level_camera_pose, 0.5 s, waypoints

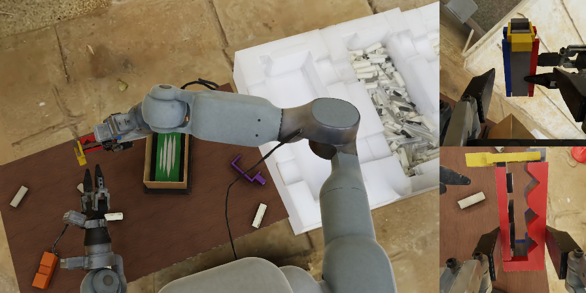R -308 1062 354, -64 77 2, -32 -28 91, 41. L -330 1065 274, -13 -12 98, 65 -76 -1, 59. Camera 1447, 0 95 30, 100 0 0
R423766339436577502468472591041 L417766318487488598565424499059

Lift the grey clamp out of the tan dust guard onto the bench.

R423765339436577502468472591000 L416765331487488598565424499058
